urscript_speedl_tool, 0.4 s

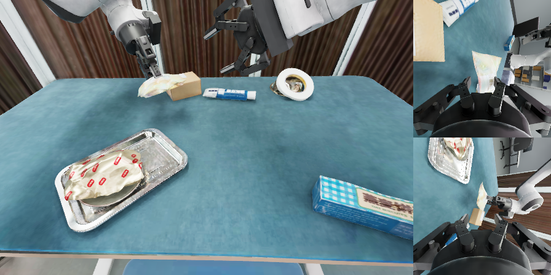R 22 126 419, -71 54 45, -46 -84 29, 66. L -146 219 497, 46 65 -61, 30 -76 -58, 57. Camera 335, -2 66 75, 100 3 0

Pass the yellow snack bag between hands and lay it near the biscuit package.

speedl(in_tool([0.000, 0.000, 0.000, 0.00, 0.00, 0.00]), a=5) # right
rq_move(56) # right
speedl(in_tool([0.023, 0.039, 0.038, -0.09, 0.26, -0.31]), a=5) # left
rq_move(84) # left
